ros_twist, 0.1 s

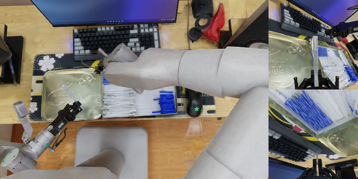R 426 -39 109, 32 42 -85, -81 59 -1, 4. L 277 57 77, 77 -54 -33, -24 -73 65, 8. Camera 164 -166 768, 23 0 -97, -2 -100 -1

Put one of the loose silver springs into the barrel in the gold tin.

right_twist: {linear: {x: -0.088, y: 0.311, z: 0.134}, angular: {x: 0.67, y: -0.06, z: -0.38}}
right_gripper: {position: 0.000}
left_twist: {linear: {x: 0.000, y: 0.000, z: 0.000}, angular: {x: 0.00, y: 0.00, z: 0.00}}
left_gripper: {position: 0.000}
